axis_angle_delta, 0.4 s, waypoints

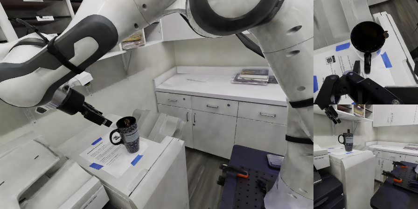R 599 90 223, -21 -57 -79, -93 36 -2, 87. Camera 158 400 510, 49 -74 -45, -86 -49 -13

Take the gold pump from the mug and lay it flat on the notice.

position: 2.4 -0.2 -0.2; rotation: -0.47 0.37 0.80 5.2
